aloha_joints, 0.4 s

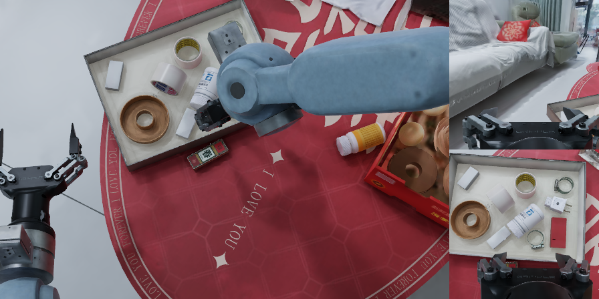R joints 46 62 -100 100 154 -20 46, 497 -93 76, 23 4 -97, 19 -98 0, 80. L joints 73 -80 -31 -114 -8 24 7, 534 198 127, 94 -17 -29, -18 -98 -1, 104. Camera 164 7 1101, 26 -7 -96, -26 -97 0
[1.269, -1.398, -0.534, -1.995, -0.138, 0.426, 0.118, 1.00, 0.802, 1.080, -1.740, 1.738, 2.684, -0.348, 0.800, 0.77]

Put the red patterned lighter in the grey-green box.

[1.269, -1.398, -0.534, -1.995, -0.138, 0.426, 0.118, 1.00, 0.732, 1.100, -1.662, 1.826, 2.663, -0.265, 0.897, 0.82]
